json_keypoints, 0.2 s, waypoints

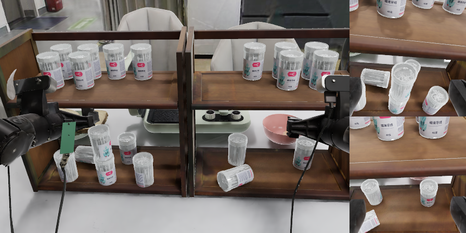R 322 -262 260, 92 5 -39, 3 -100 -6, 83. L 318 239 265, 91 -11 -39, -6 -99 13, 83. Camera -249 -31 604, 86 8 -50, 7 -100 -3
{"right": {"points": [211.2, -267.4, 307.0, 320.3, -210.4, 263.4, 322.9, -313.2, 257.1]}, "left": {"points": [208.5, 252.7, 311.5, 315.0, 188.5, 271.8, 321.5, 290.1, 258.1]}}

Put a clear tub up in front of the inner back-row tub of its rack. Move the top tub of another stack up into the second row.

{"right": {"points": [234.4, -278.2, 262.7, 345.6, -219.2, 227.2, 349.3, -322.8, 219.0]}, "left": {"points": [214.3, 255.6, 274.9, 321.8, 185.0, 251.7, 333.2, 285.8, 229.8]}}
